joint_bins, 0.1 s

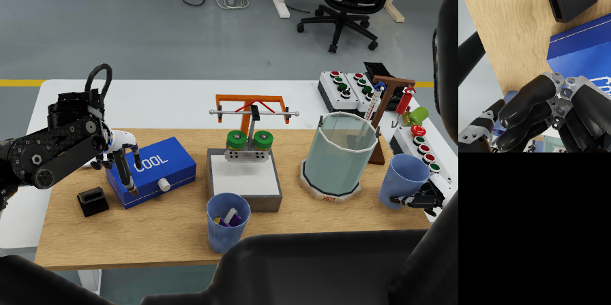R joints -5 -31 72 100 -86 -15 -23, 423 -316 79, 64 73 -24, 75 -66 -1, 66, tips -47 113 182, -47 196 194, -54 128 145, -73 134 134, -93 140 125. L joints -63 56 -22 -92 59 -31 34, 430 248 128, -18 -50 -85, 98 -4 -19, 74, tips 33 92 189, 34 196 197, 41 122 149, 63 127 142, 84 130 134. Camera -116 200 742, 70 -16 -70, -12 -99 10

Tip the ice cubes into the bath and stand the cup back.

129 120 136 144 139 135 115 61 128 128 128 128 128 128 128 128 128 128 128 128 128 128 128 128 128 128 128 128 128 128 215 128 128 128 128 128 128 128 128 128 128 128 128 128 128 128
